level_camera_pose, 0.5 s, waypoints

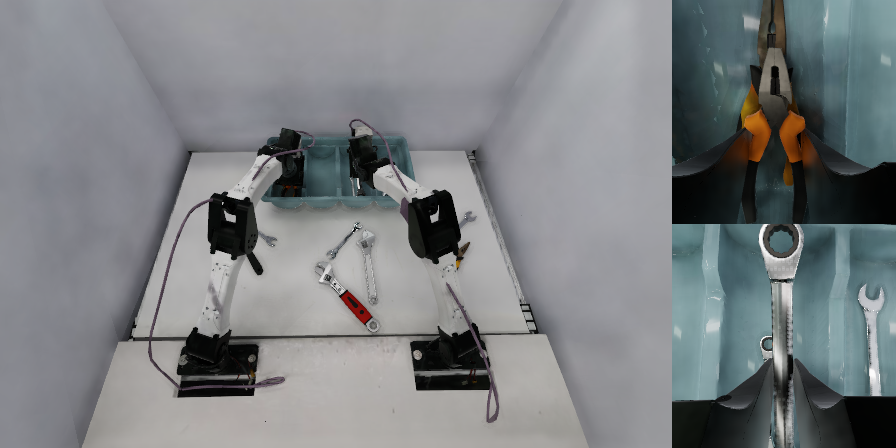R 85 771 710, -6 58 81, 100 -3 9, 17. L -149 809 668, -1 85 53, 100 4 -5, 43. Camera 852, 1 85 53, 100 -1 0
R521693428494558581600497509017 L463702417499585553600504495043

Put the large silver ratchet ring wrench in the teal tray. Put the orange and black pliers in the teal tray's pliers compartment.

R520696432493548588600501507000 L462705422501580560600501497059
